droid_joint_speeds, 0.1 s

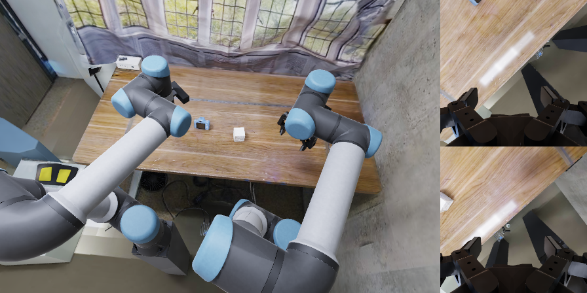R joints -204 -117 116 -89 -90 19, 324 -252 316, -1 0 -100, -68 -73 1, 85. L joints -208 -111 116 -94 -89 18, 357 216 293, -1 2 -100, -72 -69 -1, 85. Camera -193 -15 1067, 53 3 -85, 9 -100 2

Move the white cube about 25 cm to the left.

[0.00, 0.00, 0.00, 0.00, 0.00, 0.00, 0.00, -0.26, 0.62, -0.16, -0.45, -0.04, 0.25, 0.00]
